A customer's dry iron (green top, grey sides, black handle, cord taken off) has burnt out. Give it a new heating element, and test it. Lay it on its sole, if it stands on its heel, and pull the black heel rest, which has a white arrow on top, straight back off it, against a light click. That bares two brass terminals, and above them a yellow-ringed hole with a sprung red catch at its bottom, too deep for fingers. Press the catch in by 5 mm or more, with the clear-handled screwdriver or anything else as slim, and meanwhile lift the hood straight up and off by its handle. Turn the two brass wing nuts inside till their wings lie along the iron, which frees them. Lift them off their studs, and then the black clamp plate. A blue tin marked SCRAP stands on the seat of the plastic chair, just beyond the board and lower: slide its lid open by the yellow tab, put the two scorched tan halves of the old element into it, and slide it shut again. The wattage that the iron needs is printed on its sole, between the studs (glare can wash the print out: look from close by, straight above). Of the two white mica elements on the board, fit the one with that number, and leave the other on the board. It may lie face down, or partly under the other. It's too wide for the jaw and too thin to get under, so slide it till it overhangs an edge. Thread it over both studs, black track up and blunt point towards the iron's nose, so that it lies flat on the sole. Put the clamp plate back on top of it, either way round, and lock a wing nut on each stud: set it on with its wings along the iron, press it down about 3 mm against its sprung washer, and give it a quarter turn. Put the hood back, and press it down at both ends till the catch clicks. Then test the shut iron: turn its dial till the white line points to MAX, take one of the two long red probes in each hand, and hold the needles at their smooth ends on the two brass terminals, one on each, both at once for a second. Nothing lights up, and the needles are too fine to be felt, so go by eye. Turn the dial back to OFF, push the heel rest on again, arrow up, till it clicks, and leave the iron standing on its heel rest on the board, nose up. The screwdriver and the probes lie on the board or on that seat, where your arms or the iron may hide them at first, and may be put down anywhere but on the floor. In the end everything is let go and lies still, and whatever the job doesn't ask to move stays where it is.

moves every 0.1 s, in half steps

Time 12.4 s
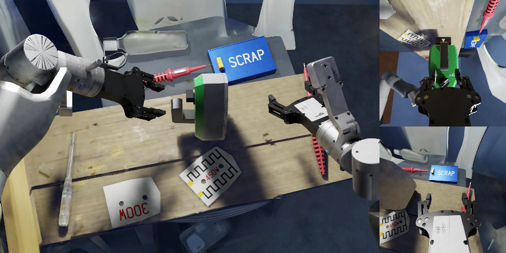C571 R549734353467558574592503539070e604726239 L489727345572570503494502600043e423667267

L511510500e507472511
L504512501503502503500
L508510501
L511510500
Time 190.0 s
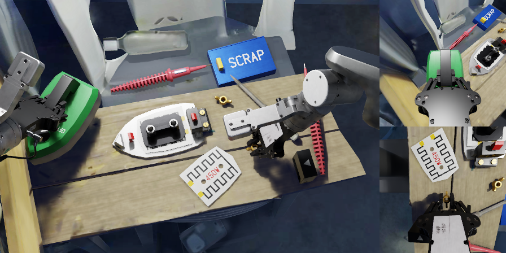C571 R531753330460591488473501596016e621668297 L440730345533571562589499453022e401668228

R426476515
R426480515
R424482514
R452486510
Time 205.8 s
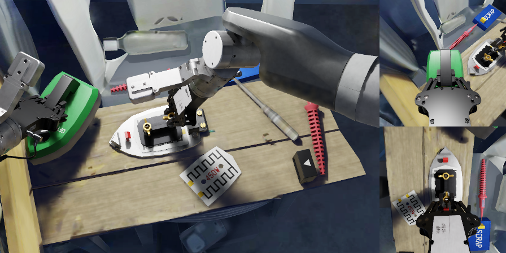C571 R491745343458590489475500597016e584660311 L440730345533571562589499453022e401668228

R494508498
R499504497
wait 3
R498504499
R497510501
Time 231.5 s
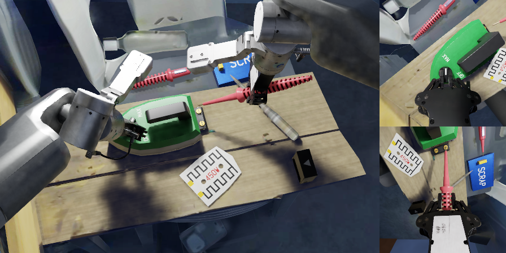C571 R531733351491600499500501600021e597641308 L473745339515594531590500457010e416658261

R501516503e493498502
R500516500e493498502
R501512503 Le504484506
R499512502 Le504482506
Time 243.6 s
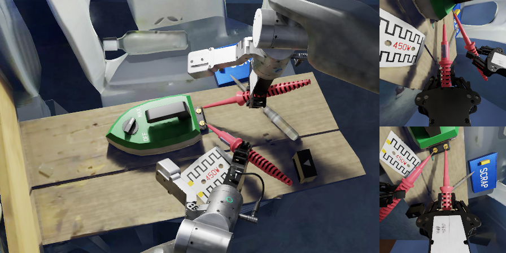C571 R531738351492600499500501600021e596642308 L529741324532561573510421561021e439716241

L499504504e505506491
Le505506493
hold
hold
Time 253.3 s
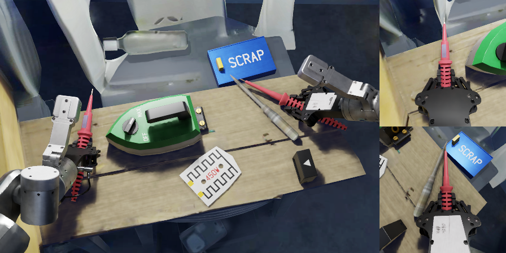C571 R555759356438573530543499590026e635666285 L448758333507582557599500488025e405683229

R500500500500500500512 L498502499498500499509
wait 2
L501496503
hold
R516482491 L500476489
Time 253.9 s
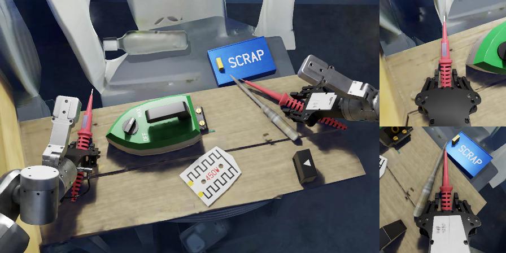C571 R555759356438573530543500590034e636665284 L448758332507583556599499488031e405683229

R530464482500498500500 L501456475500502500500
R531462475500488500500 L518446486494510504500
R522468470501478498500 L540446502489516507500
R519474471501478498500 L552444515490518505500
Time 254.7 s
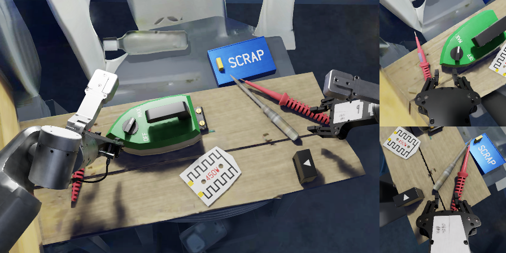C571 R564749343434574511516500599034e642661276 L464740331514591539594500466031e408679243

R514488463500476500500 L551452528487520506500e527456581
R513492464501478498500 L549456529490516505500e528446574
R512490456501472498500 L525490524493510506500
R513490443501468498500 L511520521497504503500
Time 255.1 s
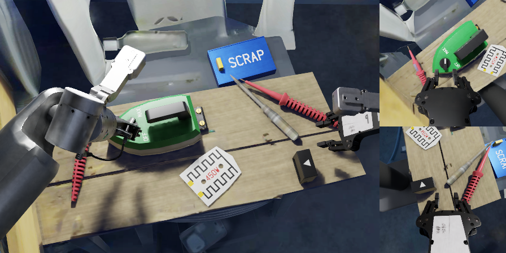C571 R567748334434575498497500600034e643660274 L472735337515594532590500457031e413672254

R508492462501480498500 L505526508
R506494468501484498500 L503516499e499472508
R505494465501480498500 L501506498e493458506
R506494468500480500500 L491498501
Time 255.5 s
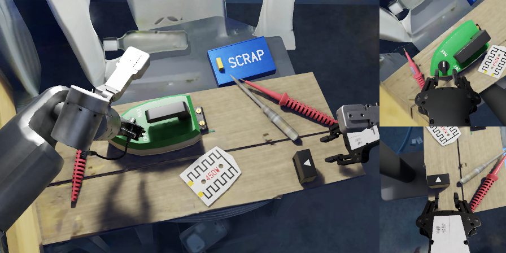C571 R569746327436576489483500599034e644659272 L473738337515594530590499457031e414669256

R504494474500484500500 L496498500
R497502484501492498500
R490508492 Le498464506
R488512493 Le498456506
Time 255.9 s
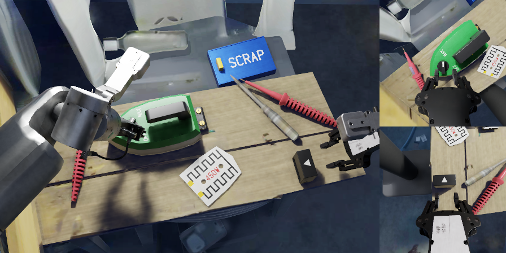C571 R568747324437577487478499598034e644659272 L473738337515594530590499457031e413666257

R488512493 L493498502
R488512491500496500500
R488512493 L501504498
R491508495 Le500468504
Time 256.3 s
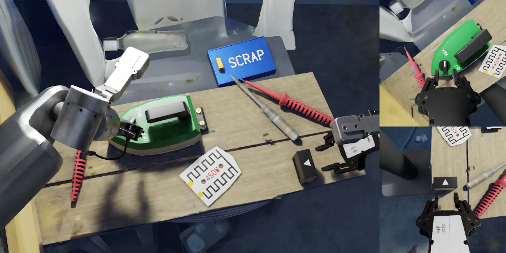C571 R567749324437577486477499597034e643660273 L472738337515594530590499457031e413664257

R495504496 Le500468504
L495496502
hold
hold
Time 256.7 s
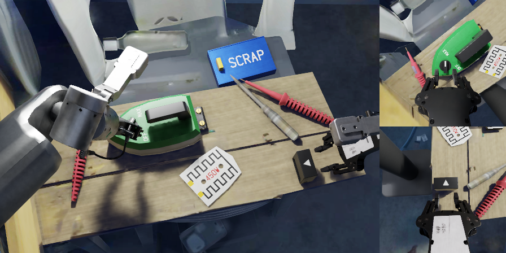C571 R566749323437577486477499597034e643660273 L472738337515594530590500457031e413661257

hold
hold
hold
hold
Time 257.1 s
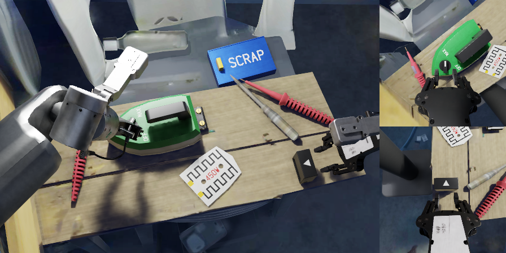C571 R566749323437577486477499597034e643660273 L472738337515594530590500457031e413660258

hold
hold
R500500500498500499536 L502518505500500500494
R500500500498500499536 L504536512500500500494
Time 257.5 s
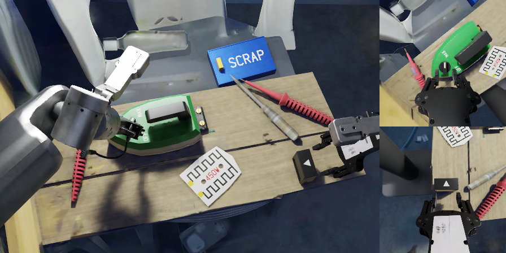C571 R566749323437577485476500597055e643660273 L473739338515594531590500457028e414661258

R502500501500500500524 L505544510
R504500501500500500506 L504538506
R492514499 L501522503e507488511
R480526497 L498510499e503478508
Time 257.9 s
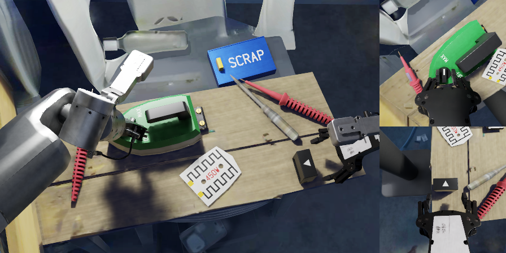C571 R565751323438577486477499597069e643660274 L474745339516594530590499457026e416662260

R483520494 L493500502
R486518492 L495500502
R484518496
R485520494
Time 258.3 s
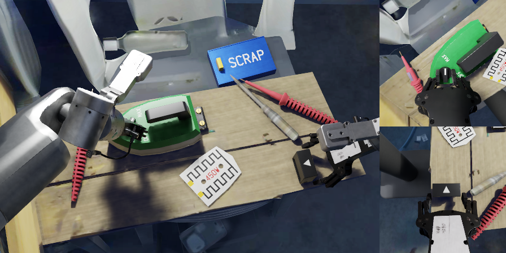C571 R562755322438577485476500597069e641661277 L473745339515594530590499457026e416660261

R487516495 Le502482505
R491512496 Le504480506
R491512496
R490512498
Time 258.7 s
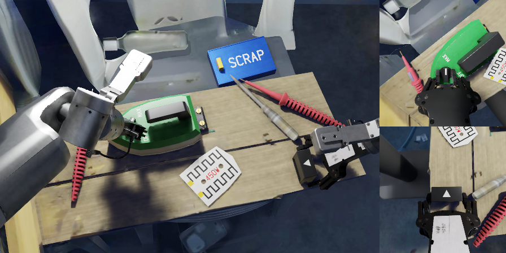C571 R560757322438577485477500597069e640662278 L473745339515594530590500457026e416658261

R489512496
R491510496
R496506499
Le503486503
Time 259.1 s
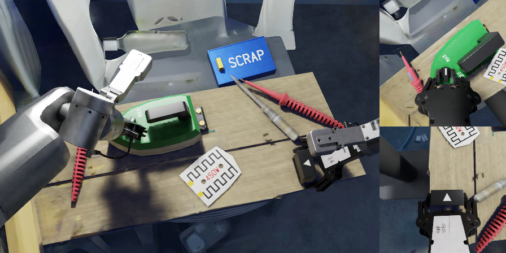C571 R559759321438577485476500597069e639662279 L473745339515594530590499457026e416658261

Le503488503
hold
hold
hold
hold
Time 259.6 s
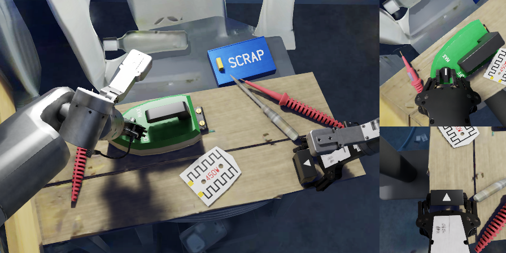C571 R559759321438577485476500597069e639663279 L473745339515594530590500457026e417657262

R500500500500500500460 L501500498500500500474
R500500500500500500460 L501500498500500500474
R500500500500500500460 L502500501500500500486
R500500500500500500460 L500500500500500500492
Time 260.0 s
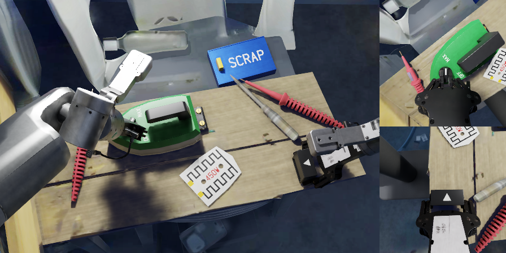C571 R559759321438577485476500597056e639663280 L473745339515594530590499457010e417657262

R500500500500500500460 L500500500500500500492
R500498500500500500460 L500500500500500500492
hold
hold
R498480499 L500500500500514500492
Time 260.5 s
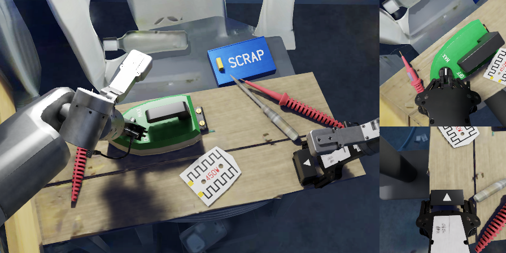C571 R559759321438577485476500597056e639662280 L473745339516594530589500455010e417656262

R498462499 L500500500500526500492
R474464522 L498500499500530500492
R452476542 L498500499500530500492
R452486537 L498500499500522500492
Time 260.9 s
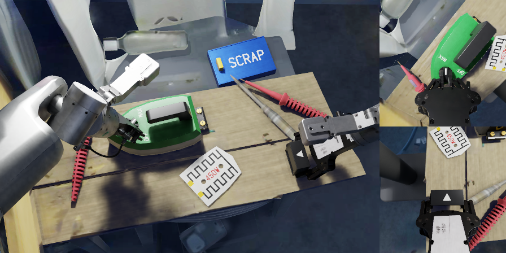C571 R553753325438577484476501597056e637662283 L473745339522594526578499437010e417654262

R454496538 L497500501499520502492
R448504547 L499500502499522502492
R444506547 L499500502500522500492
R444508547500498500490 L498500499500524500492
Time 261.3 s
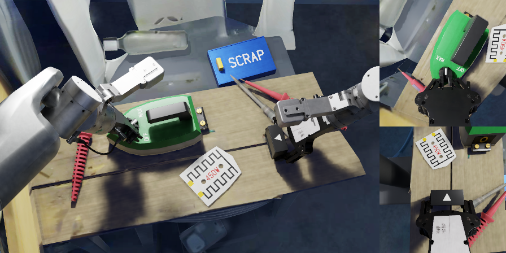C571 R543754334438577484476500597056e629664291 L474745339526594522567499426010e418652263

R444506547 L498500499500524500492
R444506547e450526537 L497500501500524500492
R446506548e449528534 L499500502500524500492
R444504547 L499500502501524503492
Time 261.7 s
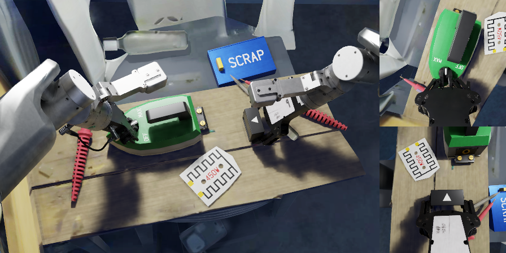C571 R532755343438577484476500597056e619668299 L474745339529594517552499415010e420649265

R444502545500498500490 L499500502502524501492
R466502528 L499500502500514500492
R469504520 L497500501500514500492
R467506520 L498500499500518500492
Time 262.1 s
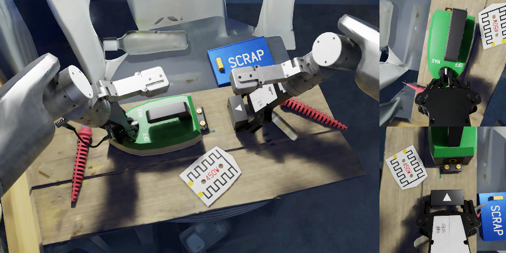C571 R525756349438577484475500597056e610670304 L474745339532594514540500409010e422648266

R459504517 L498500499499516502492
R469502514 L499500502499514502492
R481502510 L499500502500510500492
R484504503 L499500502500510500492
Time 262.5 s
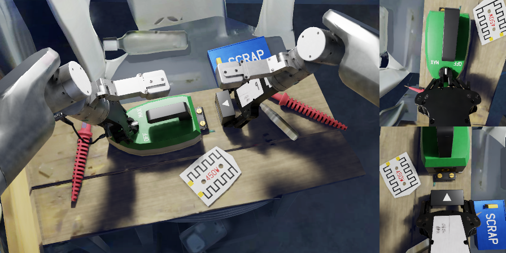C571 R519757351438577483475500597056e604671306 L474745339533594510532499405010e423647267

R485506499 L500500500500512500492
R484506496 L499500502500512500492
R485504499 L499500502500512500492
R484504498 L499500502500512500492
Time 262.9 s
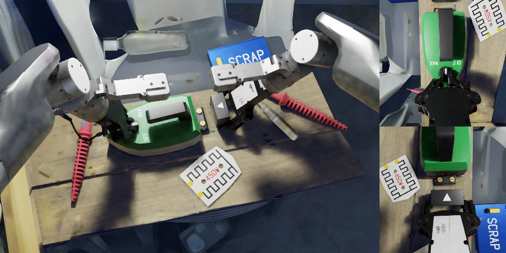C571 R516758350438577483474500597056e603672306 L473745339533594507523499403010e424647269

R485504499 L500500500500512500492
R492502499 L500500500502522501492
L500500500500532500492
L499500502500536500492
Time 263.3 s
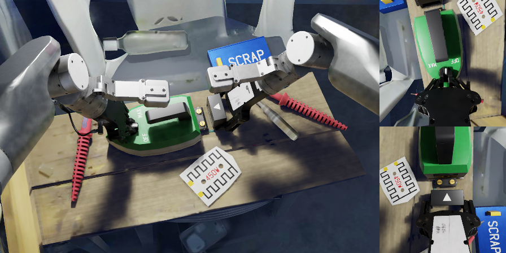C571 R515758350438577483474500597056e602673306 L473745338534594501504500400010e427647271

L499502504500536500492
L499502502500536500492
L501500503500536500492
L501500503500536500492
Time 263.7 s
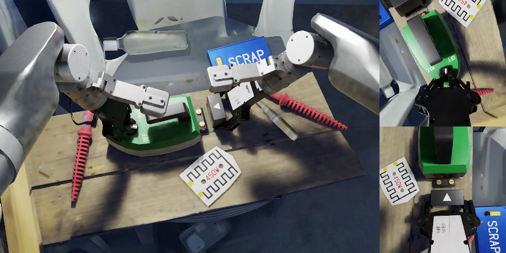C571 R515758350438577483475500597056e602673306 L473745338533594492477499403010e432649274

L501502503502536501492
L501502503502534501492
L502502501500534500492
L501502503500528500492
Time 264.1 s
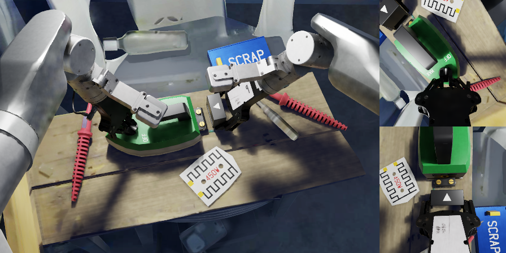C571 R515758350438577483475500597056e602673306 L473745338530594484453500411010e437651278

L501500503500522500492
L502500501500520500492
L502502501500518500492
L501502503500510500492
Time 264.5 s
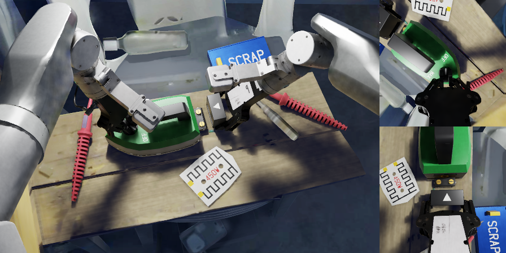C571 R515758350438577483475500597056e602673306 L473745338527594480442500419010e440653279

hold
hold
hold
hold
L503500499500500500519
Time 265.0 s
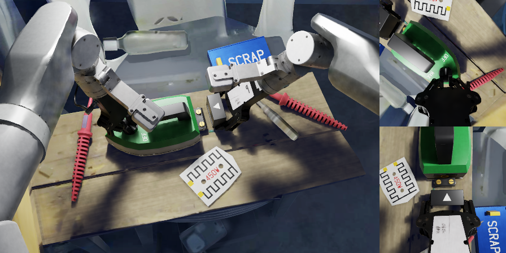C571 R515758350438577483475500597056e602673306 L473745339527594480441500419010e441654280

L503500499500500500519
L502500501500500500515
hold
hold
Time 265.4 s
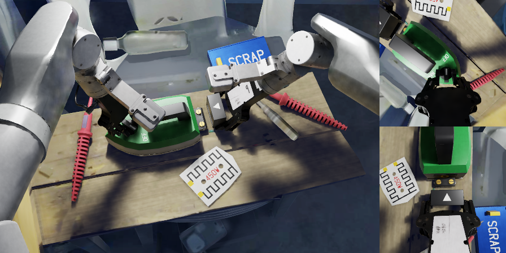C571 R515758350438577483475500597056e602673306 L473745339527594480441500419027e441653280

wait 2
L492476503
L486452510
L488448515502488494500
L495458513504474489500
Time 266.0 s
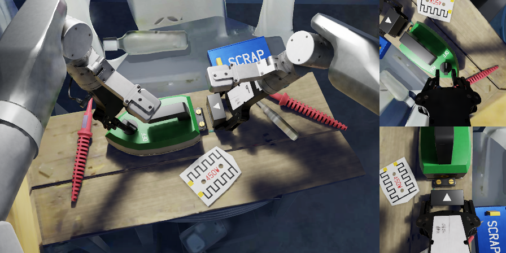C571 R515758350438577483475500597056e602673306 L472738340531593482446501416027e439651278

L499472504503468486500
L504478500502466484500
L505486498500466483500
L505488498498468482500e463488473
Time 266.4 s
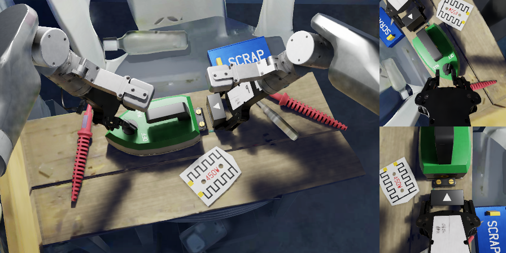C571 R515758350438577483475500597056e602673306 L473735340545589492469507405027e430648273

L507490498498468482500e467492475
L505492498497468484500
L506494496494468481500
L510492497495468479500
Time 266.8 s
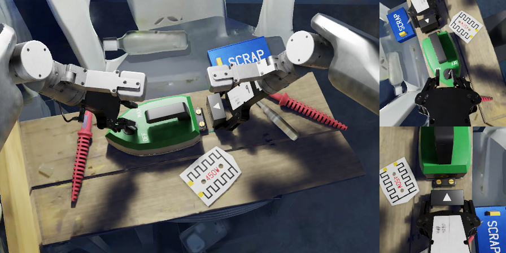C571 R515758350438577483475500597056e602673306 L475733340557582502493507400027e423648268

L511496498495468479500
L514498497493468478500
L520502499493468480500
L523506500494468481500
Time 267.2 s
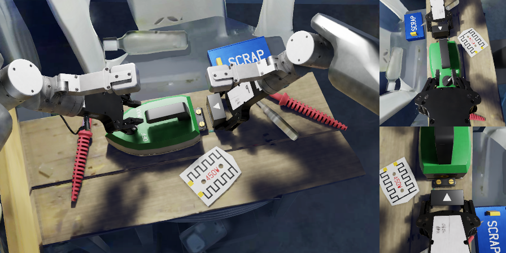C571 R515758350438577483475500597056e602673306 L479733341566573514518502402027e418650263

L528516500496482488500
L526524499498494495500
L526522504
L522518504
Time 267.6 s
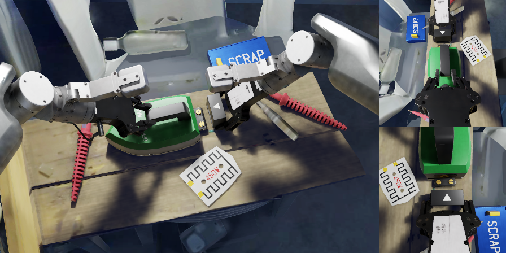C571 R515758350438577483475500597056e602673306 L483737341568571516523500403027e418653263

L516516504
L509510504
L507508503
L509508504
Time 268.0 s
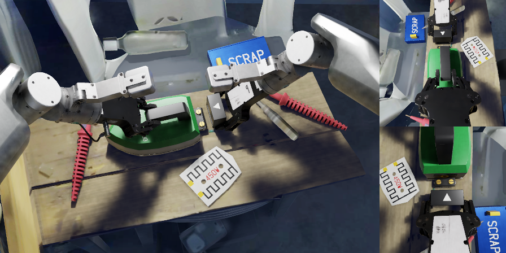C571 R515758350438577483475500597056e602673306 L485739342568571516523500403027e419654264

L511510504
L511510504e501516503
L509508504e500514500
L506504500
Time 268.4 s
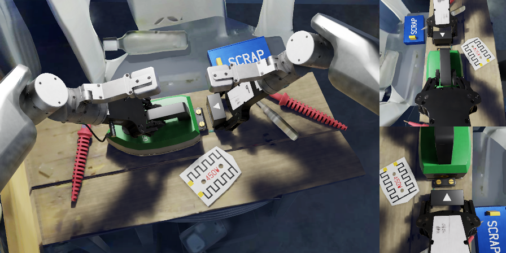C571 R515758350438577483475500597056e602673306 L488741342569571516523500403027e420656265

hold
hold
hold
L499500502500498500473
L499500502500498500473
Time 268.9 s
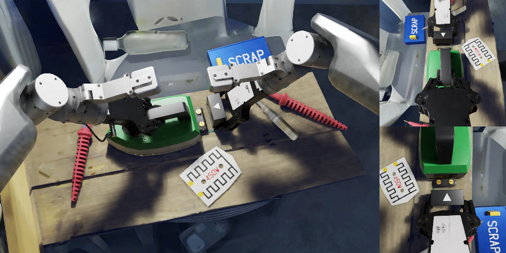C571 R515758350438577483475500597056e602673306 L488741343568571517524500403022e420657265

L500500500500500500480
L500500500500500500480
L500500500500500500480
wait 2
R493502495
R485502490
R479502488
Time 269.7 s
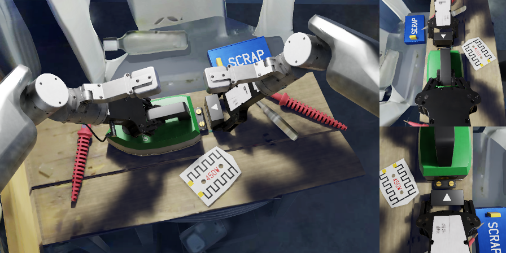C571 R513759350438577484475500597056e601673306 L488741343568571517524500403022e420657265

R478500490
R488500493
R488498493
R485498494
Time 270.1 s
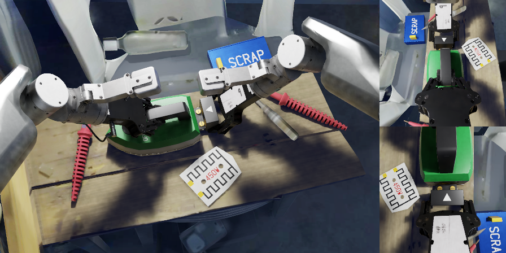C571 R511759349438577484475500597056e600673307 L488741343568571517524500403022e419657265

R483500494
R483500494
R483500494
R481500493
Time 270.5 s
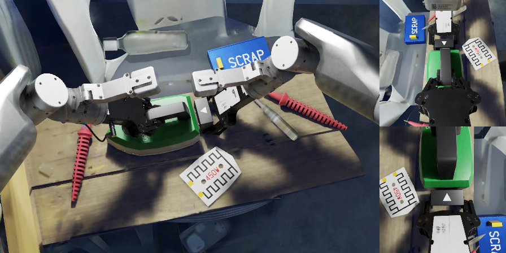C571 R508759348438577484475500597056e599673307 L487741343568571517524500403022e419657265

R489500494
hold
hold
hold
R499500497502500501515
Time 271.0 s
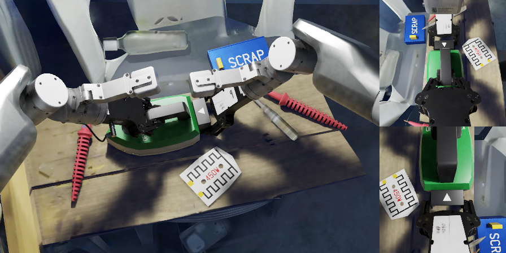C571 R507759348438577484475500597056e598673307 L487741343568571517524500403022e419657265

R499500497502500501515
R499500497500500500513
hold
hold
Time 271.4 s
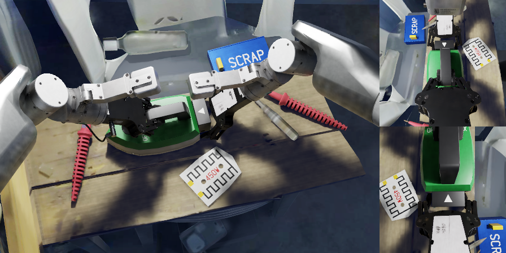C571 R507759347438577484475500597069e599673307 L487741343568571517524500403022e419657265

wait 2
R515484506
R527468508
R541452509500504504500
R548444508499506508500
